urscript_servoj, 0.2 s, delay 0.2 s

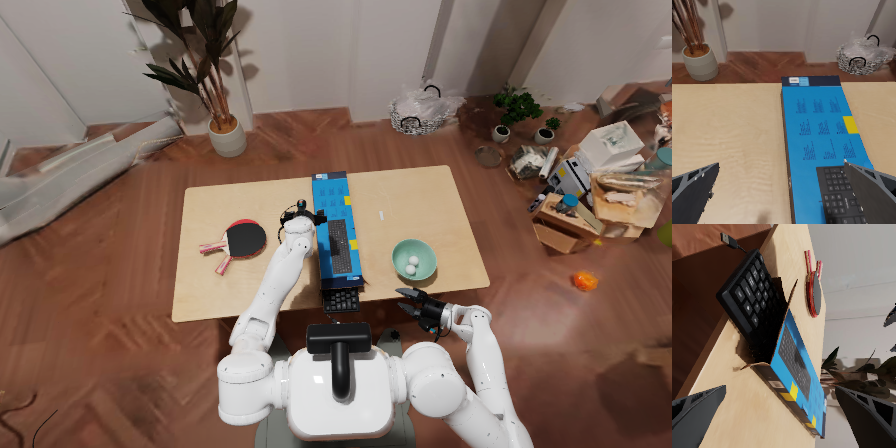R joints -134 -50 115 -111 -48 -59 12, 295 -228 122, 49 79 -37, 33 23 92, 75. L joints 58 -80 -64 -104 -80 59 76, 567 85 241, 76 -3 -65, 0 -100 5, 79. Camera -89 20 1301, 50 -3 -87, -4 -100 1
servoj([-2.3392, -0.8725, 1.9986, -1.9367, -0.8326, -1.0228, 0.2135]) # right
rq_move(26) # right
servoj([1.0126, -1.3998, -1.1106, -1.8192, -1.4004, 1.0358, 1.3287]) # left
rq_move(13) # left

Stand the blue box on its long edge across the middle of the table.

servoj([-2.3687, -0.7621, 1.9287, -2.0164, -0.9888, -0.9679, 0.1657]) # right
rq_move(29) # right
servoj([0.9181, -1.4604, -1.0749, -1.6908, -1.5944, 1.0196, 1.5492]) # left
rq_move(14) # left
